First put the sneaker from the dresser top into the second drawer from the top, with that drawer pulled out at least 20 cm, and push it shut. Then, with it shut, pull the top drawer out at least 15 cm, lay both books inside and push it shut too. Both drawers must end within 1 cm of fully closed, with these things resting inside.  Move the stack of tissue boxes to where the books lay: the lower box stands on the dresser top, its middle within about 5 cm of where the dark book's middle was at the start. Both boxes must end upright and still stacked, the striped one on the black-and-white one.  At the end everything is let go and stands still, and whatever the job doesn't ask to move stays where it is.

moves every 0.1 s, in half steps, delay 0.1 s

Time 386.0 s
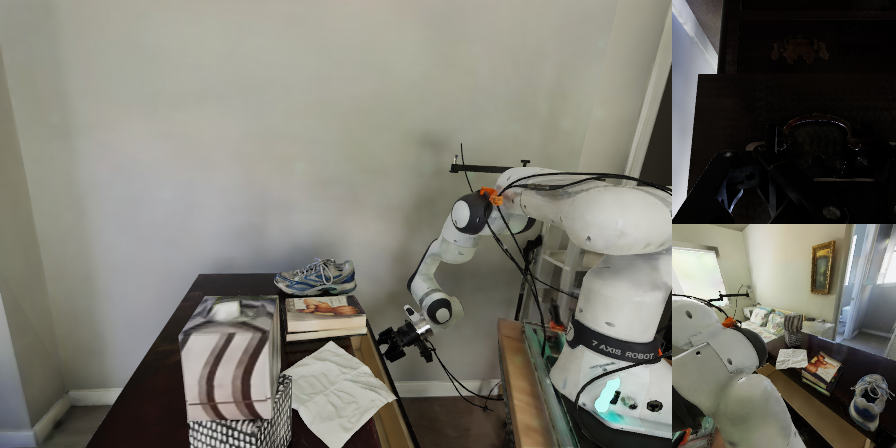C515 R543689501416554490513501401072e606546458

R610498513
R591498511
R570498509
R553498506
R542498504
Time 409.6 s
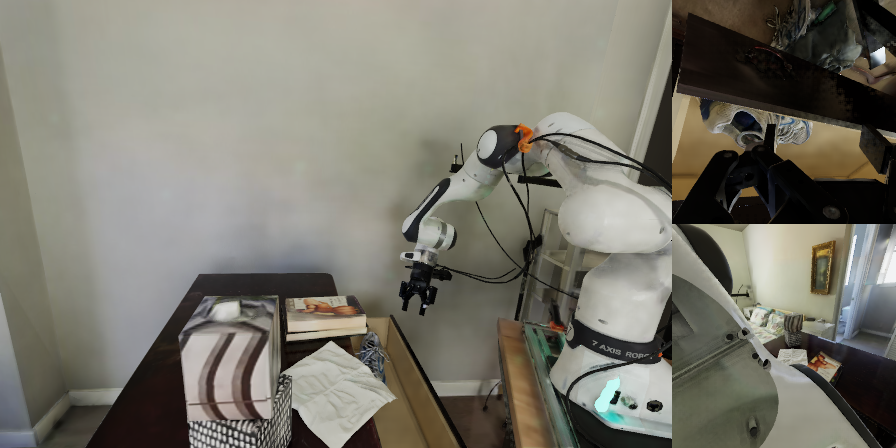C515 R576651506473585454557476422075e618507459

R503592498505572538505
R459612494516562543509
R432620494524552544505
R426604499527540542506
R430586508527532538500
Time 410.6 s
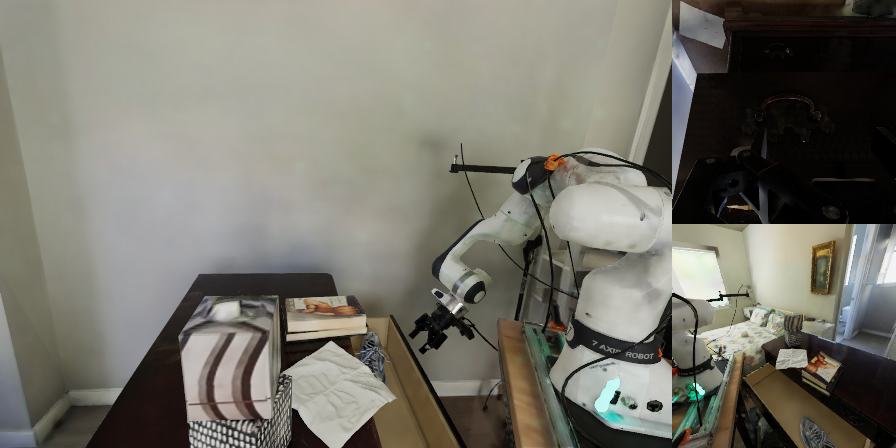C515 R576678501434574487516497401088e645528461

R478498528505504511500
R483502522504504509500
R489504512503502508500
R495504506
hold
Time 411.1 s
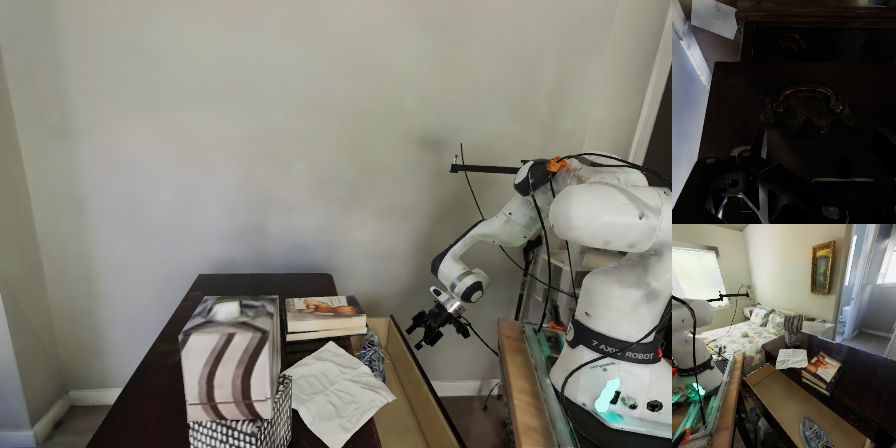C515 R573678505431572490515501401088e646530461

hold
R498496497
R498494497
R500494497
R500496497
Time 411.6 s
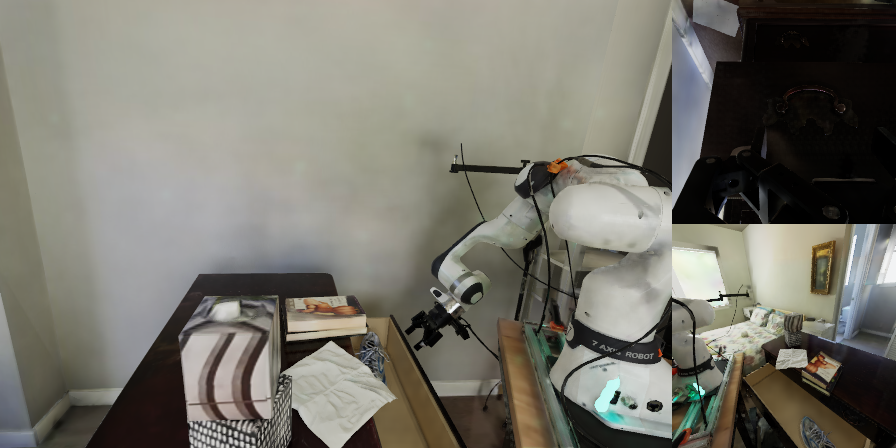C515 R573678505430571491514501401088e646532461

R503496498
R503496498
R503496498
R503498498
R503498498
R503498498
R503498498
R503498498
R502500496
R502500496
R501500494
R501500494
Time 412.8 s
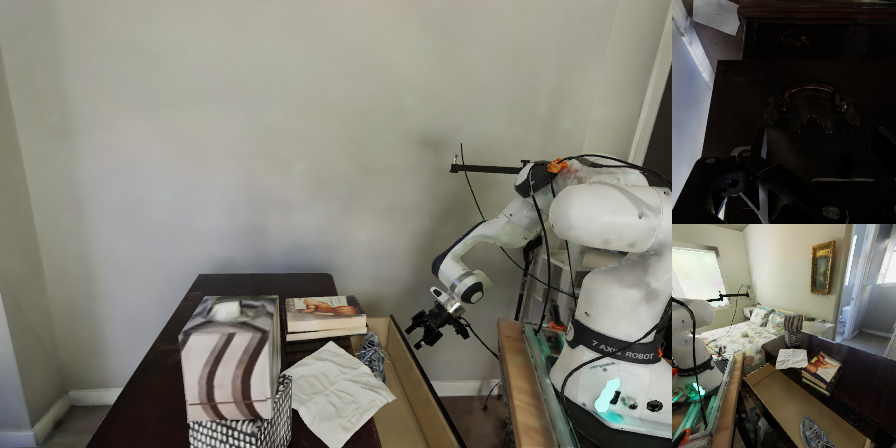C515 R573678505430571491514501401088e646531461

R499500496
hold
hold
hold
hold
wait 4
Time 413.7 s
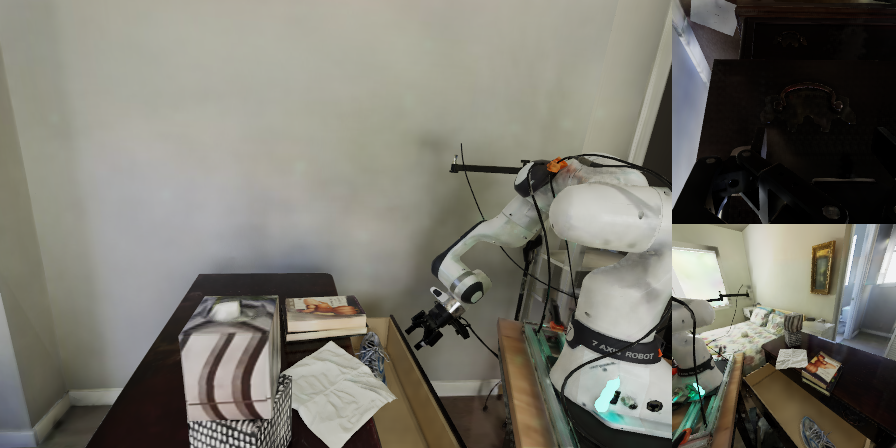C515 R573678505430571490515501401088e646531461

R484502499
R468502496
R462502495
R459502497
R463502499
R467502501
R464502501
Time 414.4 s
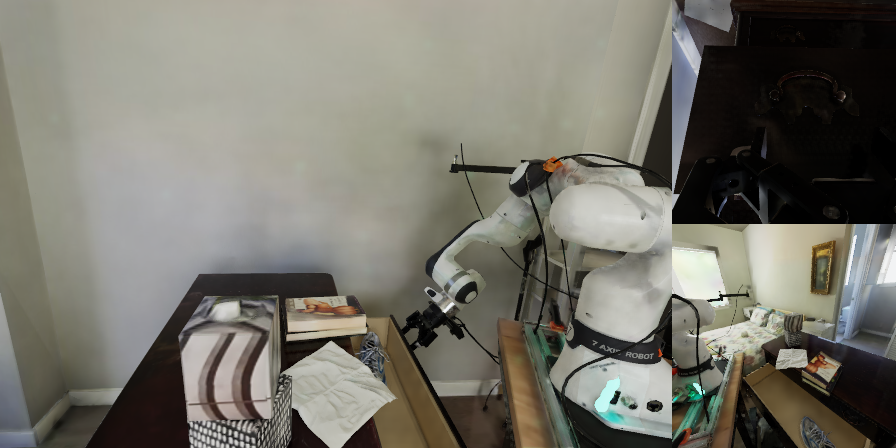C515 R568677503431571489517501401088e643531462

R460502502500506500500
R433504498500506500500
R404502492498506501500
R370502486
R345502482
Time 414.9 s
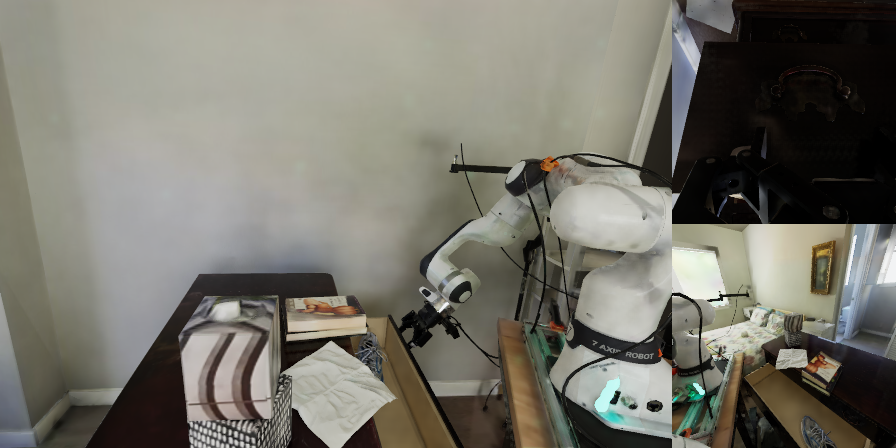C515 R562678503432573490515501401088e639531462

R330502481499502506500
R324502480499502508500
R327502480499502508500
R336504483499504508500
R347508488497506507500
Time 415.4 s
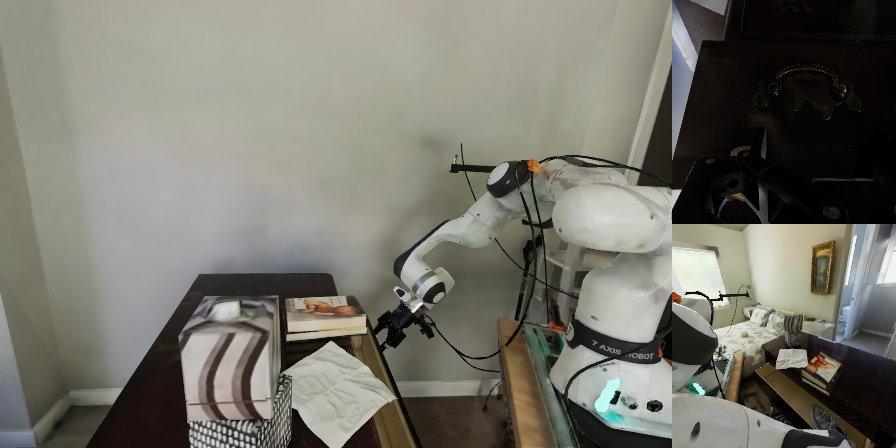C515 R541677499433574489517501401088e627534463

R356510494497508507500
R377514499499508506500
R395514503499508506500
R416516506498510504500
R431516510498510504500
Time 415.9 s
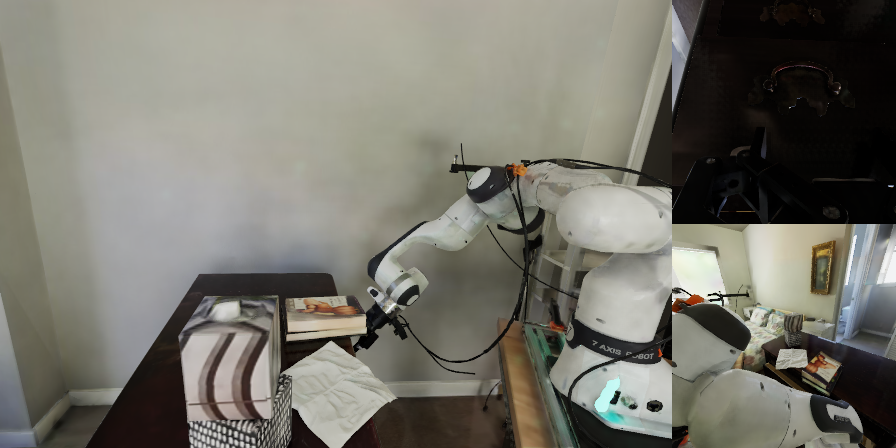C515 R515676494432573488519501402088e612538461

R445516512498510504500
R453516513498510504500
R459516514498510504500
R463516514498510504500
R463514514498510504500e471528486
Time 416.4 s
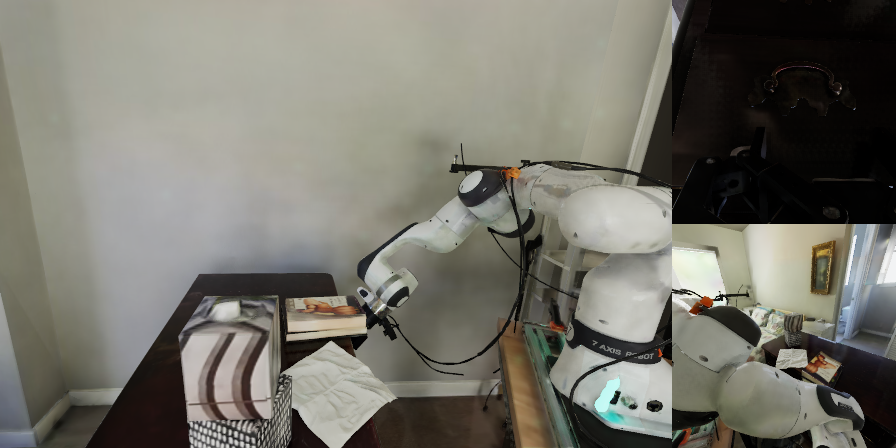C515 R508676493432572488519501402088e606540459

R462514512498510504500e468526486
R461514510500508503500
R460512509
R467512509
R474512508
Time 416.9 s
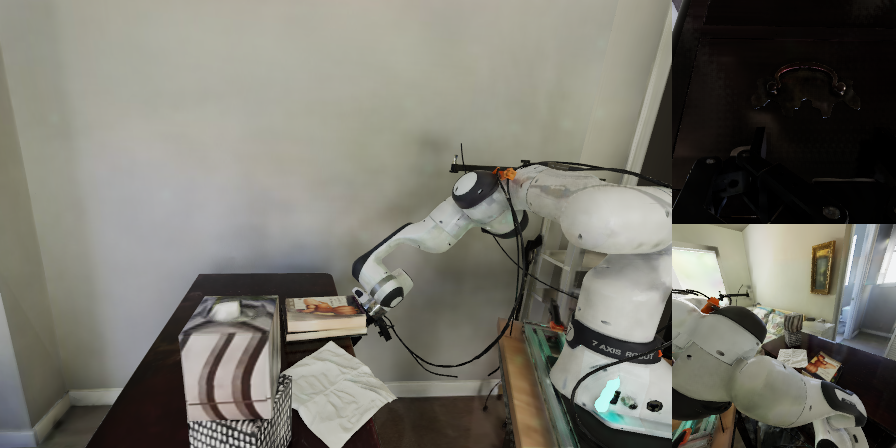C515 R503677493432572490516501401088e602541458

R483512510
R484512509498504504500
R484512509498504504500
R484512509498504504500
R485510506498504504500
